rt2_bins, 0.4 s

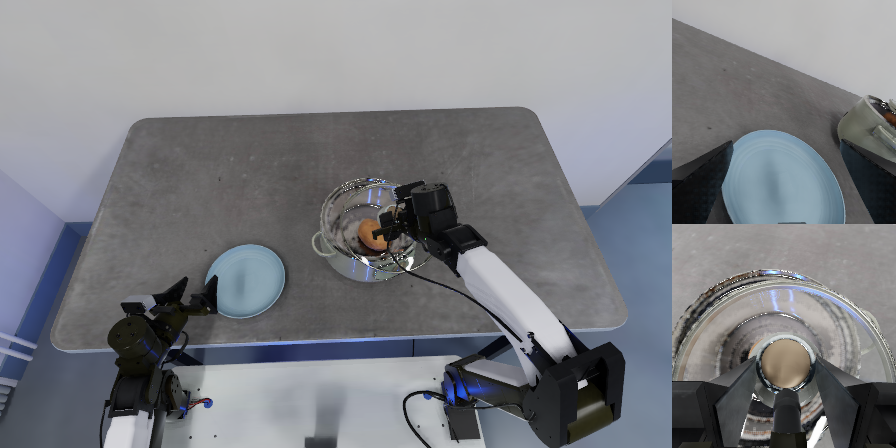R 342 -185 186, 67 27 -69, 32 -95 -6, 45. L 228 247 134, 92 -32 -22, -19 -87 45, 88. Camera -91 -46 867, 52 -1 -85, -4 -100 -1

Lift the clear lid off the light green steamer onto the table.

0 129 128 136 124 131 128 255 128 128 128 128 128 128 0
